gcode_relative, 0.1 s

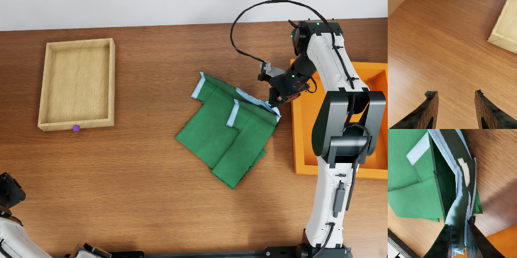R 406 -206 88, -21 35 -91, 47 -78 -40, 11. L 193 470 156, 60 35 -72, 51 -86 1, 39. Camera 15 10 903, 37 1 -93, -3 -100 -2

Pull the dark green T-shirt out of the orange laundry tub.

T1 G91 G1 X-0.5 Y0.4 Z0.3 A0.1 B0.1 C0.2 S0.0
T2 G91 G1 X0.0 Y0.0 Z0.0 A0.0 B0.0 C0.0 S38.3
